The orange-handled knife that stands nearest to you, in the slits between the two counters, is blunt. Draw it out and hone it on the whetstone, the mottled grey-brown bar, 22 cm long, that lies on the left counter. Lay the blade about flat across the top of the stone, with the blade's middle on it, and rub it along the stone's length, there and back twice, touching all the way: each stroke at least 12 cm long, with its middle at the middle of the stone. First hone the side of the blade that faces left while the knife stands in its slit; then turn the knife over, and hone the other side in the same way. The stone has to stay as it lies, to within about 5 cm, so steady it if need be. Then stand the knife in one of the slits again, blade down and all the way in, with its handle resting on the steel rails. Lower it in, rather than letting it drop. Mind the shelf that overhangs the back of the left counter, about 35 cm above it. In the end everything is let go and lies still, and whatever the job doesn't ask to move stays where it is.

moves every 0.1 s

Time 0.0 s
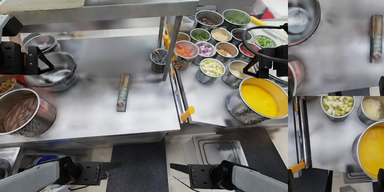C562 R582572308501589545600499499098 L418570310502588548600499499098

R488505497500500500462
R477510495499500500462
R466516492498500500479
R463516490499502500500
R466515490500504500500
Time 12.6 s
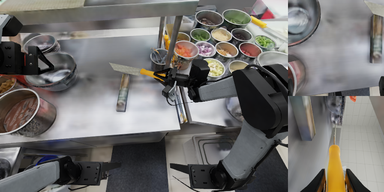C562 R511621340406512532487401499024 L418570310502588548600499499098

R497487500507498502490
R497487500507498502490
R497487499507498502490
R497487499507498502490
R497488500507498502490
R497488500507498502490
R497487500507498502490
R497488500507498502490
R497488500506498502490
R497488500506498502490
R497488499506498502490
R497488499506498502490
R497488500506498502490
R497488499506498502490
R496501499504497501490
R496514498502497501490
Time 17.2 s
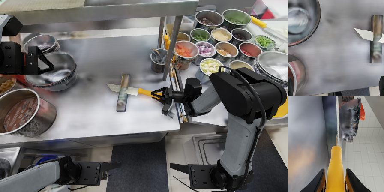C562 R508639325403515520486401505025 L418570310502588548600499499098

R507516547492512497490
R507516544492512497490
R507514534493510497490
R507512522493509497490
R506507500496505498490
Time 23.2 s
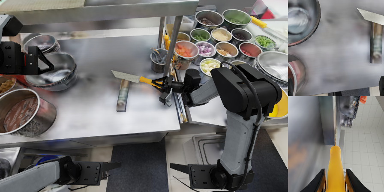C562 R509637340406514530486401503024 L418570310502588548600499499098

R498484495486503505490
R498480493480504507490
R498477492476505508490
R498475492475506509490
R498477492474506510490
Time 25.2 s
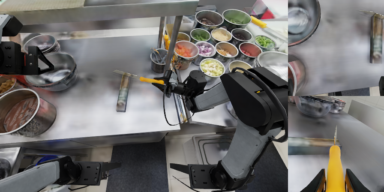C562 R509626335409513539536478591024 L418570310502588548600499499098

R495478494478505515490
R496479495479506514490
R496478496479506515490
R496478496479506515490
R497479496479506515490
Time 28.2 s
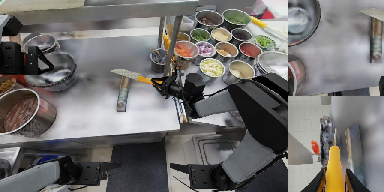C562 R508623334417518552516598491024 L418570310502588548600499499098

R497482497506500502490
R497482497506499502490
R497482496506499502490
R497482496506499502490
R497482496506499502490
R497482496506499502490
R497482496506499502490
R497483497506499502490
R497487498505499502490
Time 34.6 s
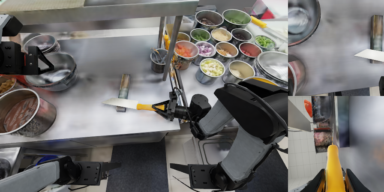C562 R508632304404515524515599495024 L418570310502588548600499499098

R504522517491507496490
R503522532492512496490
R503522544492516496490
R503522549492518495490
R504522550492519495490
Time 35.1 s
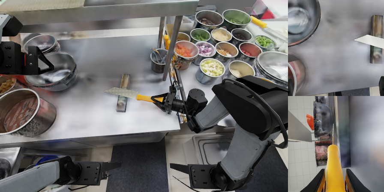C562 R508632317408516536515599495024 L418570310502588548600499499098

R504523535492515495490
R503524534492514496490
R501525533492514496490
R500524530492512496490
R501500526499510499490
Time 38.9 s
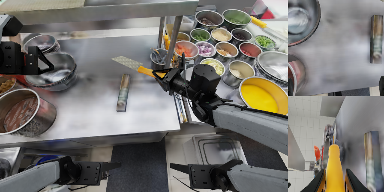C562 R509600330426524563530595499024 L418570310502588548600499499098

R536507518484501466490
R541505509484498466490
R540497498486494467490
R537494480488492468490
R536493467489491468490
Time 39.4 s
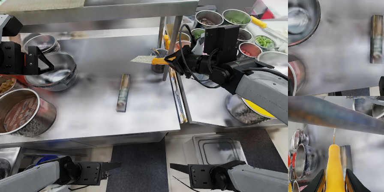C562 R522592337441555560562578490024 L418570310502588548600499499098

R533496455490491470490
R532493449492492472490
R527493454495494477490
R526493455496495477490
R527494455497495477490
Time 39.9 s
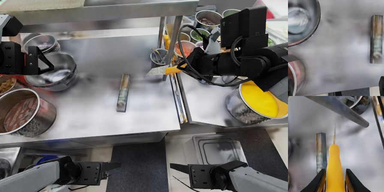C562 R531588323456573553582556491024 L418570310502588548600499499098

R523495458498495479490
R524494456498495479490
R524495458499496479490
R524496461499496480490
R519499472499498485490
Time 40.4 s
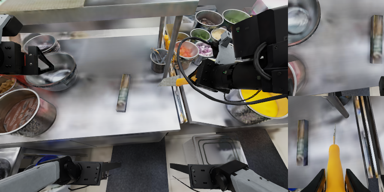C562 R537585309470580551593537496024 L418570310502588548600499499098

R518499477498498485490
R517500481497498486490
R516499481498497486490
R516498482498498487490
R514498482498498489490
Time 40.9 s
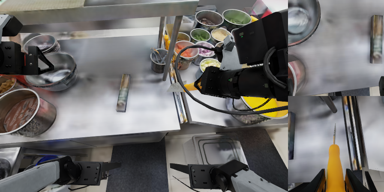C562 R541584304480584550597525498024 L418570310502588548600499499098

R513497484499498490490
R511498488499498492490
R512498489497497489490
R512497490495496486490
R513497490493495483490
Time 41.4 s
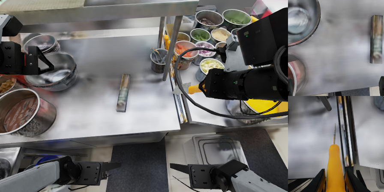C562 R543582301485586549598517500024 L418570310502588548600499499098

R511502491493496486490
R511506491494497489490
R510507491495499492490
R509505493496499494490
R507504494497499495490
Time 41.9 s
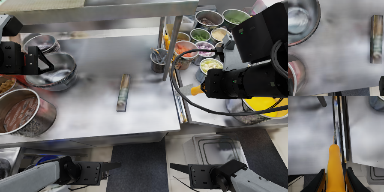C562 R544582300491588546600509502024 L418570310502588548600499499098

R507503494497499495490
R507503495497499495490
R507503495497500495490
R506503495497500496490
R506503495497500496490
R506503495497500496490
R506503496497500496490
R506503496497500496490
R506503496497500496490
R506503496497500496490
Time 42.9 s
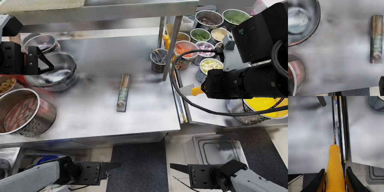C562 R544582300491589546600508503024 L418570310502588548600499499098

R506503496497500496490
R505503496498500496490
R504502497499500497490
R503501498
R501501498
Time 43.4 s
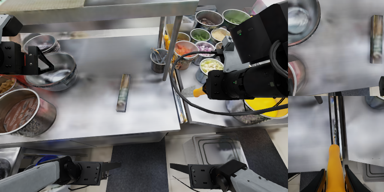C562 R546583299494590544600505502024 L418570310502588548600499499098

hold
hold
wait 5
R499509501
R496518502
R495524503
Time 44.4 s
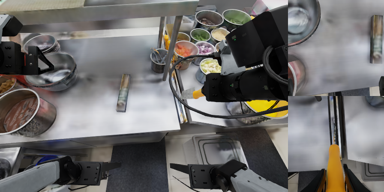C562 R545586299495590542600504504024 L418570310502588548600499499098

R494524505
R496518507502501502490
R497513507503502503490
R497511507503502503490
R498512506503502503490
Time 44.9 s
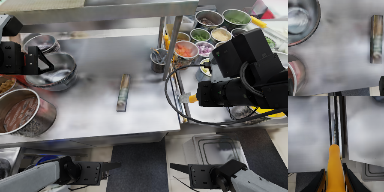C562 R545593299496591541600503504024 L418570310502588548600499499098

R498514505502502502490
R498515504502502502490
R499523504499502502490
R499532504497502502490
R500540504492502502490
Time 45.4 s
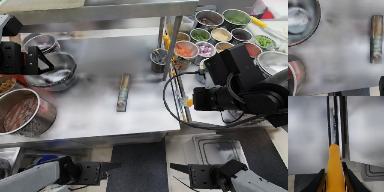C562 R545601299496592540600502504024 L418570310502588548600499499098

R500545505488502502490
R499540506487501502490
R499542504486501501490
R499540501486500501490
R500539499487500501490
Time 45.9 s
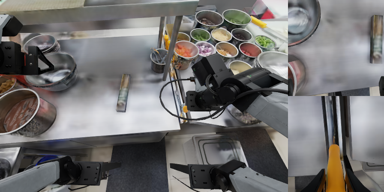C562 R545616300498597526600502502024 L418570310502588548600499499098

R500529498490500502490
R499525497492500502490
R499522497494500502490
R499524497494500502490
R500523496493500502490
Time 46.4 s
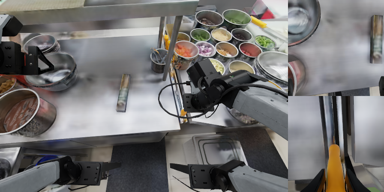C562 R545625301498598518600502502024 L418570310502588548600499499098

R500518496494500502490
R500516496495500502490
R500516495496501502490
R501518494495501501490
R501518494495501501490
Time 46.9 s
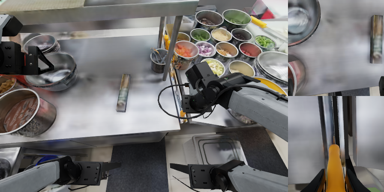C562 R545628301497598517600502503024 L418570310502588548600499499098

R501517494495501501490
R501514494496501502490
R501511494496501502490
R501509494496501501490
R501509494496501501490
R501509494496501501490
R501509494496501501490
R501509494496501501490
R501509494496501501490
R501509494496501501490
R501509494496501501527
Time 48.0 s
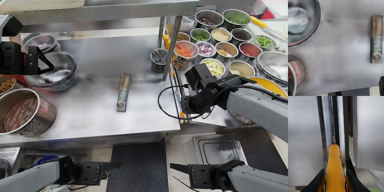C562 R545630301497599517600502503024 L418570310502588548600499499098

R501508494496501501527
R501508494496501501524
R501506494496501501500
R501506494496501500500
R501506494496500500500
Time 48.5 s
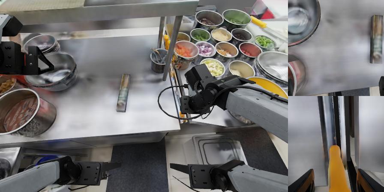C562 R544631301496598517600503502050 L418570310502588548600499499098

R502495493496500500510
R502483493496501500510
R502464494498501500506
R501447496501500501500
R501439495505500501500
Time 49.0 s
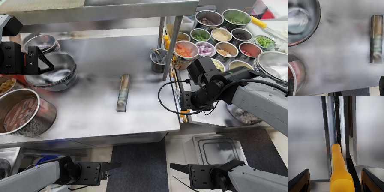C562 R544621303495598519600504502060 L418570310502588548600499499098

R503440491507501501500
R505462488503501499500
R506481487
R504496489496501498500
R503499491496501498500
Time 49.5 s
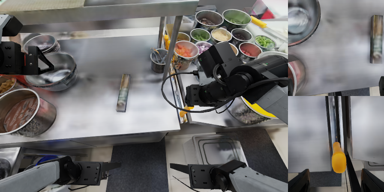C562 R545609302495597525600505503060 L418570310502588548600499499098

R502498494
R501497495
R501497496
R501497496
R501497497
R501497497
R501497497
R501497497
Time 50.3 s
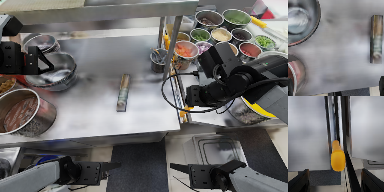C562 R545609301495597524600505503060 L418570310502588548600499499098

R501497497
R500497497
R500498498
hold
hold
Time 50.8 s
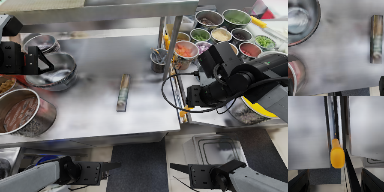C562 R545608300496597523600504502060 L418570310502588548600499499098

hold
hold
hold
hold
hold
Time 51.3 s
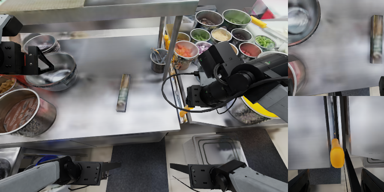C562 R545608300496597523600504502060 L418570310502588548600499499098

hold
hold
hold
hold
hold
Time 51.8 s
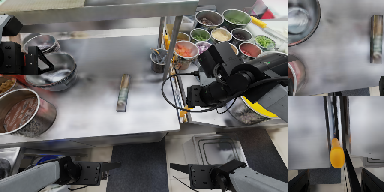C562 R545608300496597523600504502060 L418570310502588548600499499098

hold
hold
hold
hold
hold
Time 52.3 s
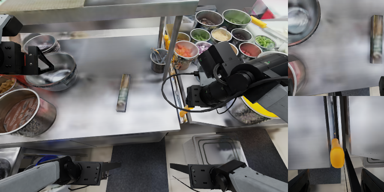C562 R545608300496597523600504502060 L418570310502588548600499499098

done
